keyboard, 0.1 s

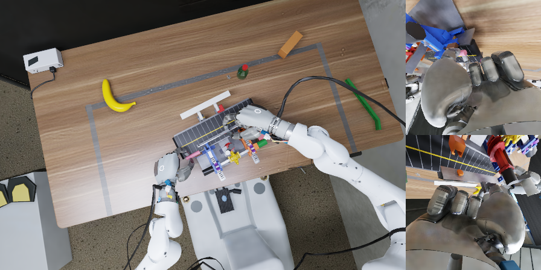R 85 933 115, -54 80 -27, 41 -2 -91, 6, tips -56 -156 226, -55 -168 225, -28 -145 132, -7 -147 129, 13 -153 122. L -44 1015 28, 45 88 17, -62 16 77, 8, tips -61 158 214, -64 178 217, -33 152 123, -12 154 120, 8 159 113. Camera 1133, 0 99 11, 100 0 0

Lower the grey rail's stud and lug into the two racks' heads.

R> f3 x6 L> x8
